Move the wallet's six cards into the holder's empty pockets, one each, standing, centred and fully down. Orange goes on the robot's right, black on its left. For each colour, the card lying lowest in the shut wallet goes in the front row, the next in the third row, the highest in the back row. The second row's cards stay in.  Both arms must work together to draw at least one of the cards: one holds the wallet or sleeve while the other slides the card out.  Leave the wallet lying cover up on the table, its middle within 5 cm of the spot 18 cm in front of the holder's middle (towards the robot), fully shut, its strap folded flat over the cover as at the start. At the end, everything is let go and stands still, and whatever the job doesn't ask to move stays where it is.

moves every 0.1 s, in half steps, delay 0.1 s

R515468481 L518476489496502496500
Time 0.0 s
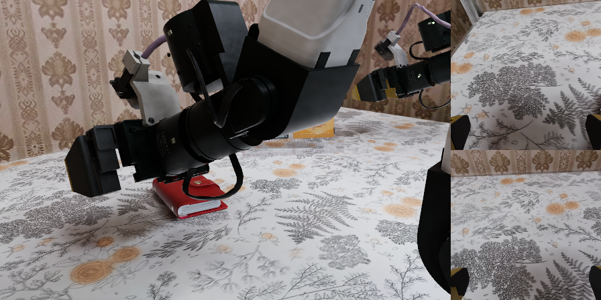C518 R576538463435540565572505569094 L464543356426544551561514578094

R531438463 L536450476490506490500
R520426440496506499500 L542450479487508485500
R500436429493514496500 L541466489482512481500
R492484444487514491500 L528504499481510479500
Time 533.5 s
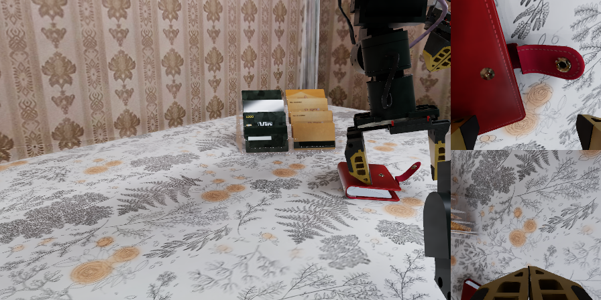C518 R599521437464589527593535509000 L559553371519597488591478465079

L487512520509500511500
L487512520509500511500
L488510519509500508500
L489510520507500507500
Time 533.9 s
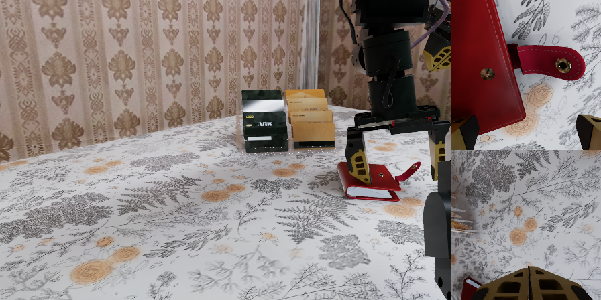C518 R599521437464589527593535509000 L559553371518598488592479465079

L491510519509500505500
L492508517507500504500
L491508519507500504500
L495496512503500503500
L500484503500500500500
L507478504503494508500
L513474507505488515500
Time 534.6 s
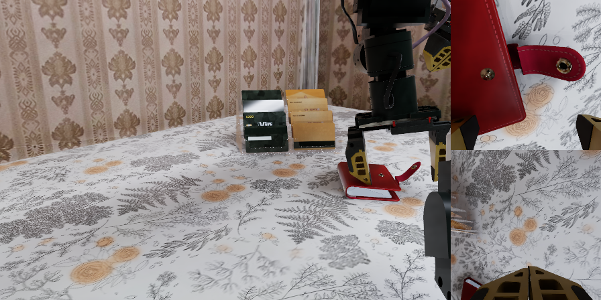C518 R599521437464589527593535509000 L559553371517598489592480466079

L520472513511482526500
L525470517515476531500
L521470528518474536500
L515470536520472537500
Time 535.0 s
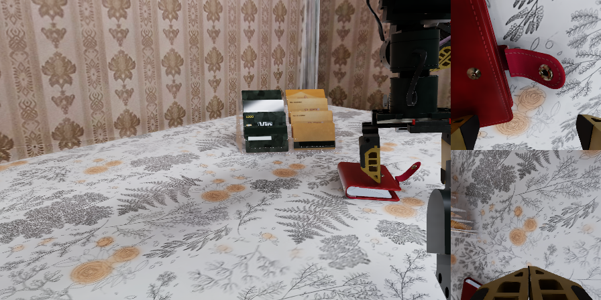C518 R599521437464589527593535509000 L563553371505600492595493470079

L506476544520476540500
L499486540514480541500
L490502529506484541500
L485512516499488537500
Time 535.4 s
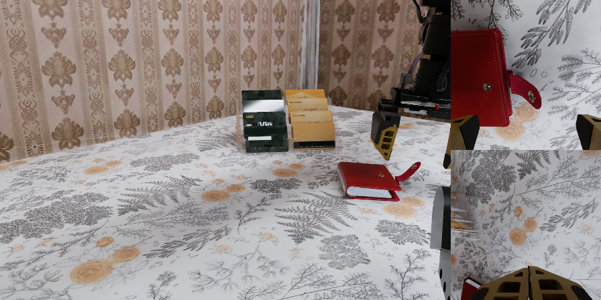C518 R599521437464589527593535509000 L567549378489599506597512479079

L482512508494492536500
L482506508494494533500
L485506508494496530500
L485506505494496530500
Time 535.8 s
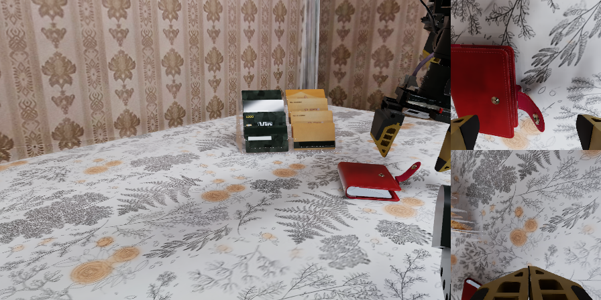C518 R598521437464589527593535509000 L567550382476597508595525482079

L483506498491498524500
L484506494491498519500
L485504489491498513500
L485504489489498512500
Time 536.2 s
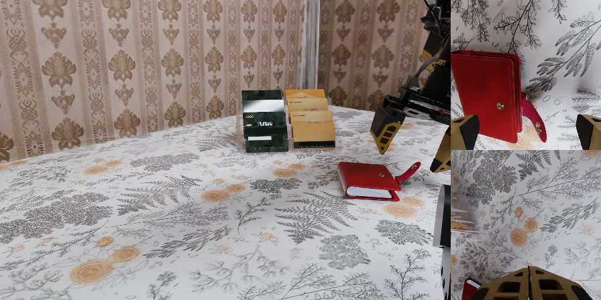C518 R598521437464589527593535509000 L566550384470595509593532483079

L488504489490498510500
L488504489489498509500
L491506489489500509500
L491504489492500506500
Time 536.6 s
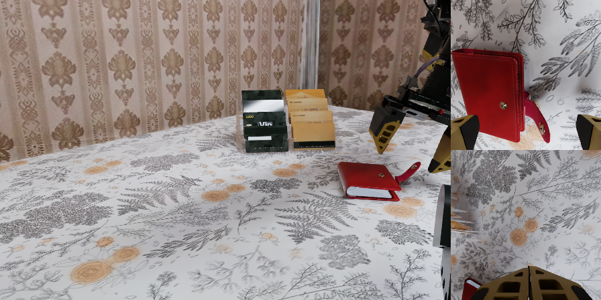C518 R598521437464589527593535509000 L566550384468594508593533484079

L494502492496500504500
L497500494
hold
hold
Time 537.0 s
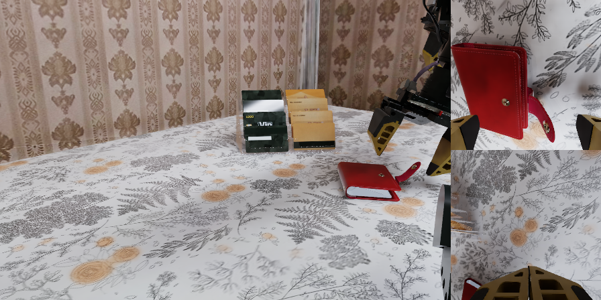C518 R598521437464589527593535509000 L564551383465594505592535483079

hold
L487498499
L472498498
L462492500
L456486503
L455472513504502493500
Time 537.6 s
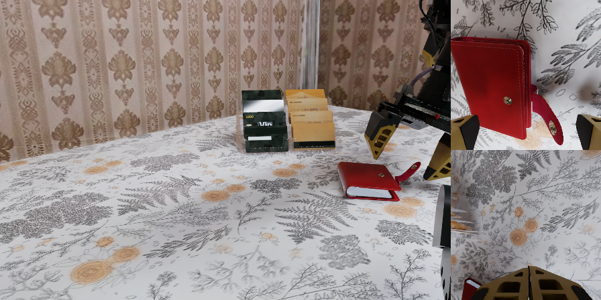C518 R598521437464589527593535509000 L562552381464593502592536482079

L459466514505502488500
L459466514505504486500
L464470513504504481500
L466482510503504479500
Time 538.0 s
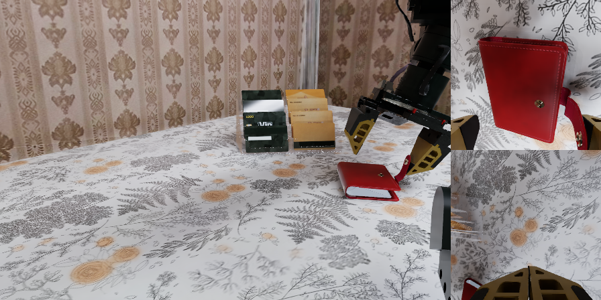C518 R598521437464589527593535509000 L556550383464593501592536483079

L471490508503504476500
L475496509505506474500
L482496516508506474500
L494492519510506477500
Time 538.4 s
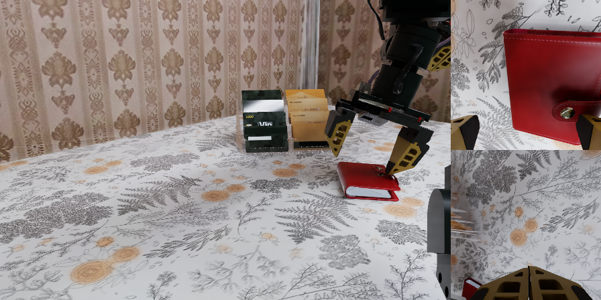C518 R598521437464589527593535509000 L548551382469595497594531483079

L498494520510506477500
L501494520512506478500
L499494518511504480500
L499498518511504483500
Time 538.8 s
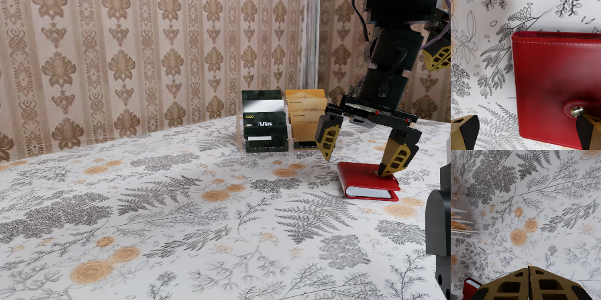C518 R598521437464589527593535509000 L546552383474597496595524482079

L498502517512504484500
L498500517512502487500
L496504519512502490500
L496508519511502491500
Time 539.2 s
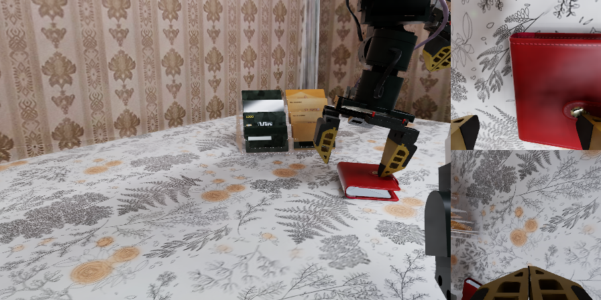C518 R598521437464589527593535509000 L546553383478597496596521481079

L496508516511502491500
L495508514510500493500
L495508514510500493500
L495506514510500493500
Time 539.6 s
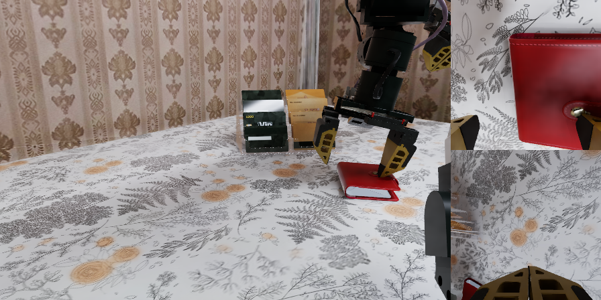C518 R598521437464589527593535509000 L545553383478598497596521481079

L495506514510500493500
L495506514510500493500
L495506514510500493500
L495506514510500493500
L499490507505500494500
L500474500501500499500
L511474480505500486490
L520474458509500473490
L522480441513500466481
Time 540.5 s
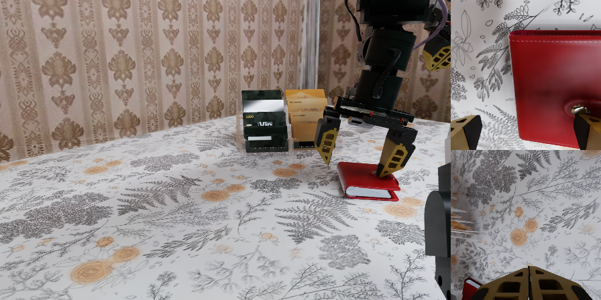C518 R598521437464589527593535509000 L545553382479598496596520481075

L528480449517500461486
L529486475523500461492
L525494491521502468479
L521500495517502475480
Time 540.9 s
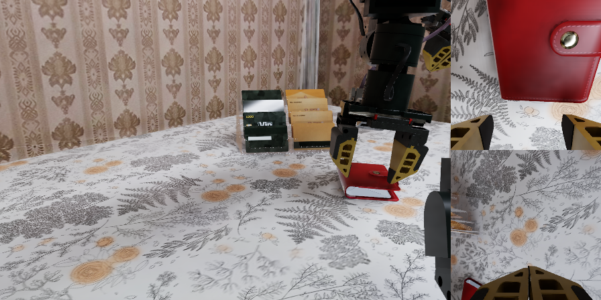C518 R598521437464589527593535509000 L546551370488599495598511482056

L517498502518504481490
L513496504516504482500
L512494505516502485500
L512492505516502485500
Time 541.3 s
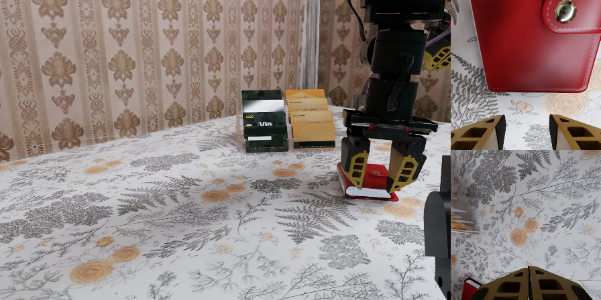C518 R598521437464589527593535509000 L547554365492600496598507483036

L510492504516502485500
L510492504516502485500
L510490510515502487500
L512488517514502485500
